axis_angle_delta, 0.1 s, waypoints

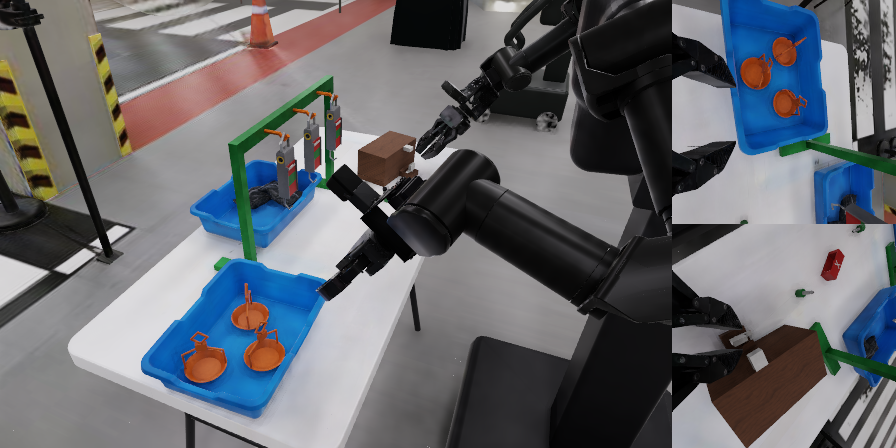R 386 -388 84, 56 38 -73, 72 -67 20, 25. L 370 352 162, 60 -6 -80, -9 -100 1, 66. Camera 114 933 721, 32 -76 -57, -92 -39 0

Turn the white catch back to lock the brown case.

right position: 0.5 -0.8 -0.5; rotation: -0.24 0.02 0.97 13.3; gripper: 2.1
left position: 0.0 0.0 0.0; rotation: 0.88 0.12 0.45 0.2; gripper: 6.6
